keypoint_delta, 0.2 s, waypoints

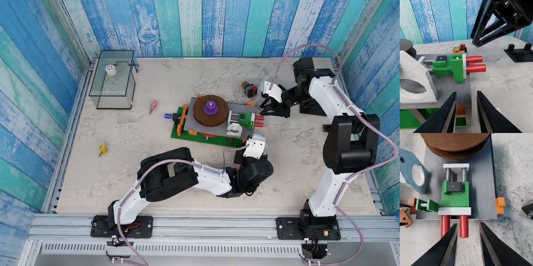R 212 807 553, -64 76 12, 19 1 98, 26. L 168 841 450, 20 19 96, 98 1 -21, 23. Camera 949, -1 87 49, 100 2 0

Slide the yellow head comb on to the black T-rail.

R524495505518513505527519493 L491483495492494504500497501
